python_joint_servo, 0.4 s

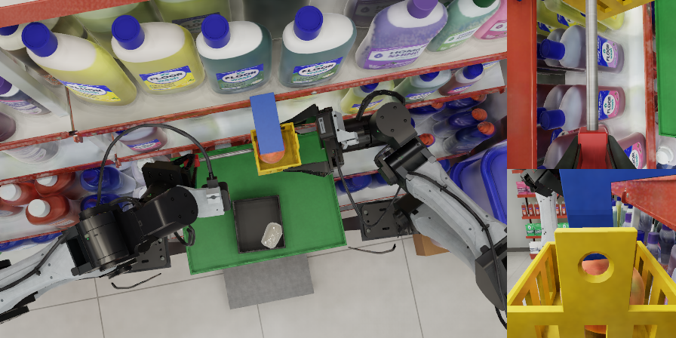R joints 29 53 24 30 -64 1, 145 -55 259, -6 100 1, 100 6 -1, 74. L joints -74 55 75 -69 -27 33, 134 112 301, 59 -44 -68, -77 -4 -64, 16. Camera -4 23 1370, 11 -1 -99, -13 -99 0
right.servo_j([0.511, 0.931, 0.411, 0.532, -1.123, 0.026])
right.gripper.move(0.074)
left.servo_j([-1.298, 0.968, 1.312, -1.207, -0.467, 0.580])
left.gripper.move(0.016)

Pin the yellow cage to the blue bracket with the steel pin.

right.servo_j([0.514, 0.932, 0.411, 0.528, -1.122, 0.024])
right.gripper.move(0.033)
left.servo_j([-1.298, 0.957, 1.317, -1.190, -0.455, 0.581])
left.gripper.move(0.000)
